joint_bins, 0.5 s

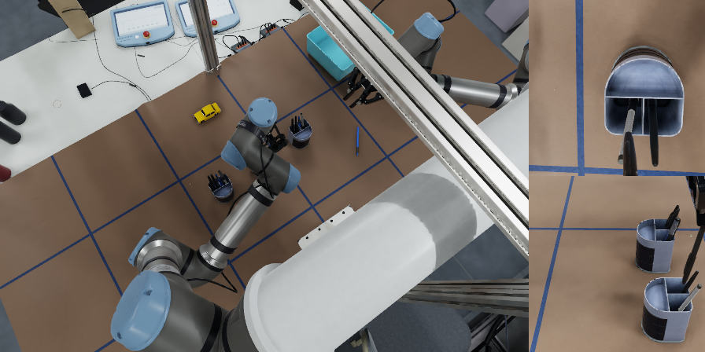R joints 55 -81 121 -39 143 0, 379 -229 365, 1 71 -71, 100 -2 0, 32. L joints -38 -138 -109 -74 -105 114, 486 71 278, 24 -7 -97, 3 100 -6, 7. Camera 61 329 1361, 25 -17 -95, -56 -83 0

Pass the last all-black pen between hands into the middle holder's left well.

128 128 128 128 128 128 92 128 128 128 129 128 129 0
